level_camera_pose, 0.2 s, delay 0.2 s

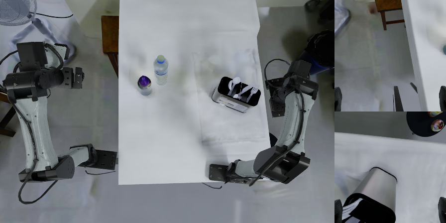R 442 896 256, 13 99 11, 14 9 -99, 97. L -325 762 307, 5 88 47, 99 0 -11, 98. Camera 1081, 2 97 23, 100 -2 0
R610724314513599511514509401097 L419691327505588547599500489098

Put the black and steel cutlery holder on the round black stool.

R588719322510599498478500402098
